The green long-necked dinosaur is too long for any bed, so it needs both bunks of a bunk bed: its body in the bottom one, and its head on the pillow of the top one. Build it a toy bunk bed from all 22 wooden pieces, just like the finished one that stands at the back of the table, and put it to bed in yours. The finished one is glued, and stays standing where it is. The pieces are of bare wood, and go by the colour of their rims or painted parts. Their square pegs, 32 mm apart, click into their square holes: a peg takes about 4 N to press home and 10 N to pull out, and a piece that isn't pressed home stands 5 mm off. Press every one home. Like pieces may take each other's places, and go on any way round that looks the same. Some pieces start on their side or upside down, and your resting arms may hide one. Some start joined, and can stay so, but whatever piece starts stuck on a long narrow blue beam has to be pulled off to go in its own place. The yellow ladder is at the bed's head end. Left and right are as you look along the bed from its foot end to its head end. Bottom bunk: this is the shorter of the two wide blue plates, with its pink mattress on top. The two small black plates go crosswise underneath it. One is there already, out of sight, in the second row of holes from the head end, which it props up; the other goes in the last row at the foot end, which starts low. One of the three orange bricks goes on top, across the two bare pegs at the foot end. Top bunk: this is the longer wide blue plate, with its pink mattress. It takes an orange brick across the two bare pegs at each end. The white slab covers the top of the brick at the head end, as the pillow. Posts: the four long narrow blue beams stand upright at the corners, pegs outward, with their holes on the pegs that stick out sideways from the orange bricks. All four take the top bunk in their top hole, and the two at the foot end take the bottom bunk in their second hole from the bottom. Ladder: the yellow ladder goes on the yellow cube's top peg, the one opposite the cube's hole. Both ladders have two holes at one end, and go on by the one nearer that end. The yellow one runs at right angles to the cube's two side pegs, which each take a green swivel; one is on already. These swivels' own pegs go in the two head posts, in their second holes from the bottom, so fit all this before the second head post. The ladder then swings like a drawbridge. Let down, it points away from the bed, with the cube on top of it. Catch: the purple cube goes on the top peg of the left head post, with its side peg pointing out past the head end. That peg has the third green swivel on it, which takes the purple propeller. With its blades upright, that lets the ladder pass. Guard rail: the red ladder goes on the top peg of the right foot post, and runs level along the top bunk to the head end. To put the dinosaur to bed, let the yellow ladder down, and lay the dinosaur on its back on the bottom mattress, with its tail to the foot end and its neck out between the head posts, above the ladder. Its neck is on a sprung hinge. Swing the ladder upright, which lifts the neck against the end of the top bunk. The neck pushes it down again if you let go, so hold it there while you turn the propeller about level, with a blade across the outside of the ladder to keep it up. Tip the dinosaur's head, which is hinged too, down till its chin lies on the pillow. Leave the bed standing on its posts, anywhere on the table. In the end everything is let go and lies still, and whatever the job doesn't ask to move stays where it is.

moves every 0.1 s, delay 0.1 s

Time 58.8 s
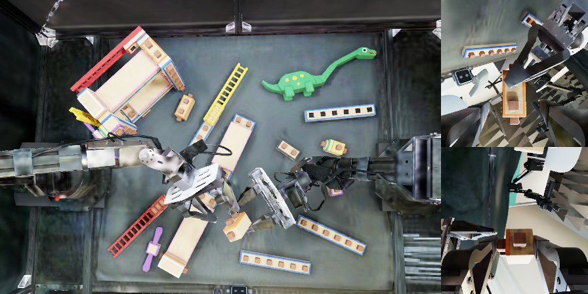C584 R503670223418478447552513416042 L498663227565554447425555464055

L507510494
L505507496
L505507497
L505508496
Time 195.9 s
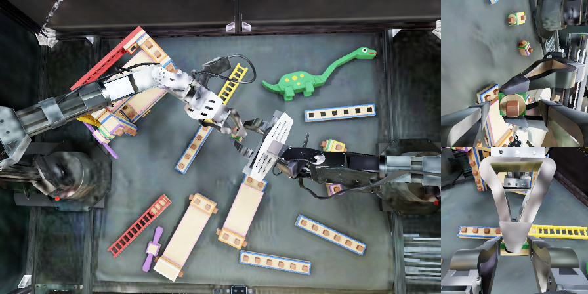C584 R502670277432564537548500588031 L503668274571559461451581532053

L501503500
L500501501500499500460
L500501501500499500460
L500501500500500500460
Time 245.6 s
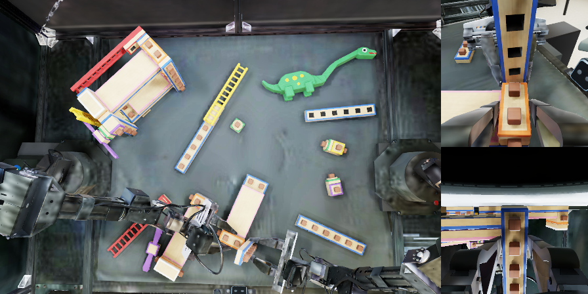C584 R509702203406517531469499405031 L499700208582543463542498591031

R499506498504502502490 L501500502
R499505498504502502490 L501500502
R499505498504502502490 L501500502
R499505499505502502490 L501500502
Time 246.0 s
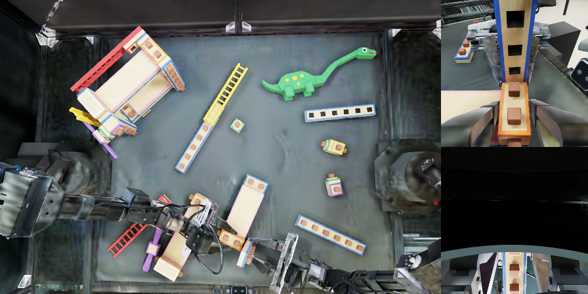C584 R509702203407512535465501406031 L499700208582543463542498591031

R499504499503502503490 L501500502
R500504499502502504490 L501500502
R500504499500503505490 L501500502
R499503500499503505490 L501500502
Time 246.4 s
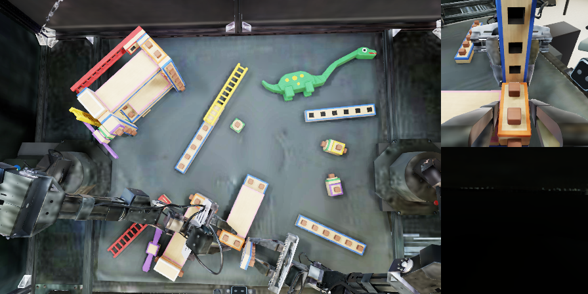C584 R508702203408504539461502408031 L499700208582543463542497591031

R501503499499503505490 L501500502
R501502500498503505490 L501500502
R502503500500502503490 L501500502
R502502501502501500490 L501500502
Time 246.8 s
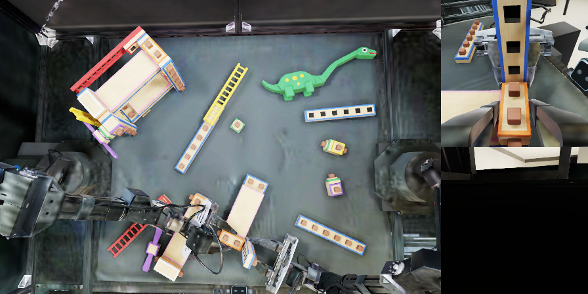C584 R508702203410499543457499410031 L499700208582543463542498591031

R502502501 L501500502
R502503501 L501500502
R502503501 L501500502
R502503501 L501500502
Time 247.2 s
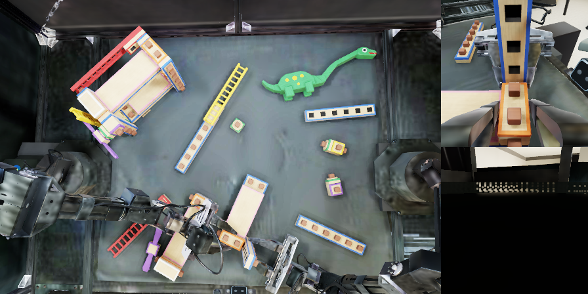C584 R508702203410498543457500410031 L499700208582543463542498591031

R502502500 L501500502
R502502500 L501500502
R502502501 L501500502
R502502501 L501500502
R494500512501503499490 L502498499499500499490
R487499522500506500490 L503495497
R488499522500505500490 L503496497499501498490
R488499525500504500490 L504493497
R488500528500504500490 L505492495499501497490
R489499527499505498490 L505491495499501497490
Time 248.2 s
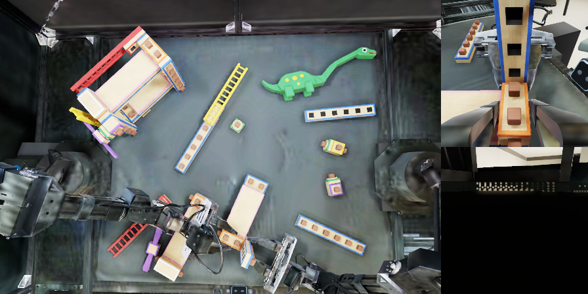C584 R507702204409498542458500409031 L499700208582543463542498591031

R489499528498508497490 L505492496499500497490
R489499527499510499490 L505492496499500497490
R489499528500511501490 L505492496499501497490
R489499527501508504490 L505492496499501497490
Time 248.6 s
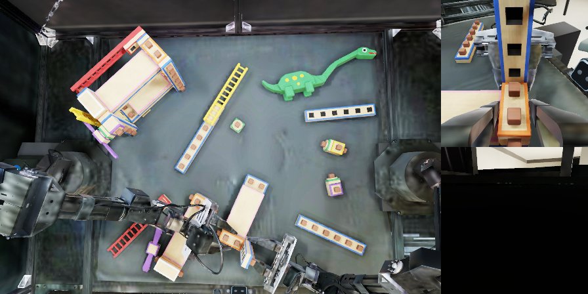C584 R507702204410500544456501410031 L499700208582543463542498591031

R489499527502505505490 L505492495498501497490
R490499527500504502490 L505492496498500497490
R490499527498504499490 L505491496498500497490
R490499528498505498490 L505491495498500497490
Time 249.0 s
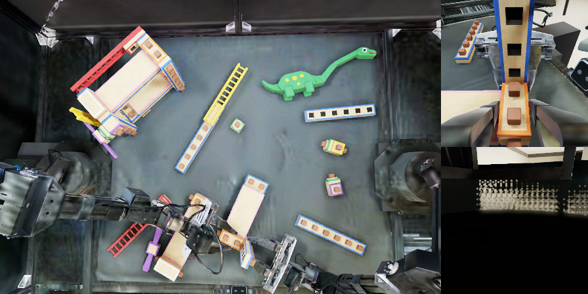C584 R507702204410496544456501410031 L499700208582543463542498591031

R490499527499507498490 L505491495499501497490
R493500520499505499490 L503494497499500498490
R495499514499504499490 L501498499500500499490
R497499510499503499490 L500499499500500500490
R497500509
R498500506500502500490 L500501500
R500500503500501500490 L499503500500500501490
R501500501 L499503501
R502500498500500500490 L498504501501500501490
R503500496500499499490 L497505501
R504500493 L497506502501500502490
R504500493 L496507502
R504501494 L497506502
R504500494 L497506502
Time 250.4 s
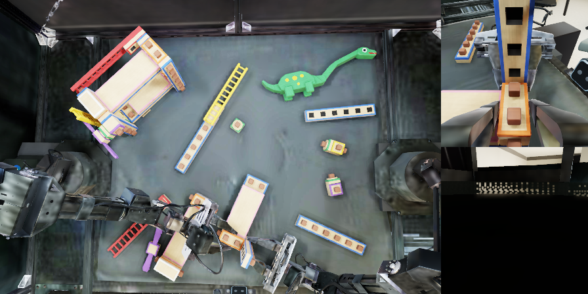C584 R507702204410498543457501410031 L499700208582543463542498591031

R504501494 L497506502
R504501494 L497506502
R504501494 L497506502
R504501494 L497506502
R504501494 L497506502
R504501494 L497506502
R502500497 L499502501
R500500500 L500499500500500500490
L500499500500500500524
L500499500499500499524
L500499500500500499521
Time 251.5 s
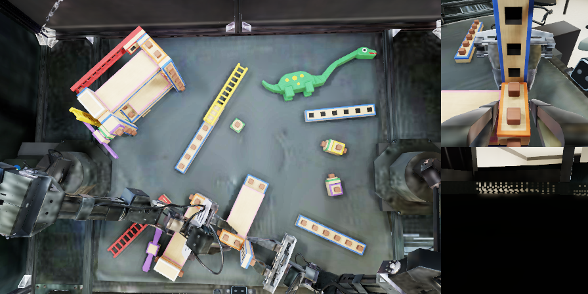C584 R507702204410498543457501410031 L499700208582543462543497590050

hold
hold
hold
hold
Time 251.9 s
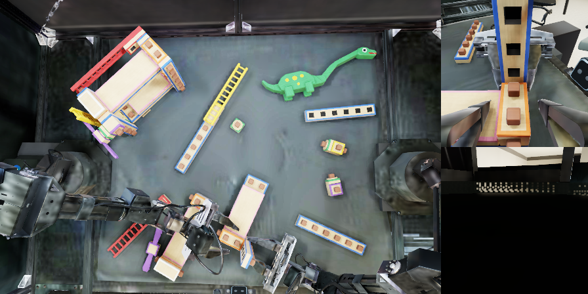C584 R507702204410498543457501410031 L499700208582543463542497591054

L493495503
L486490506
L480486510
L478483511
L478483513497498502500
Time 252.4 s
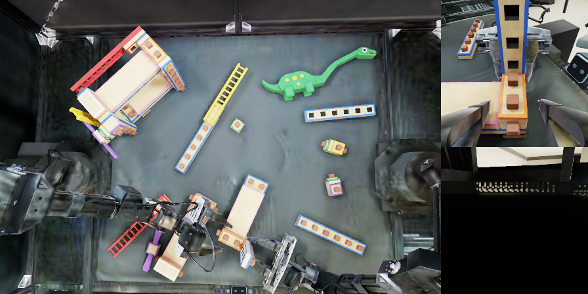C584 R507702204410498543457501410031 L494698210582544463543497590054

L479484513495496505500
L492491512492492509500
L503496509490490512500
L511499508490488514500
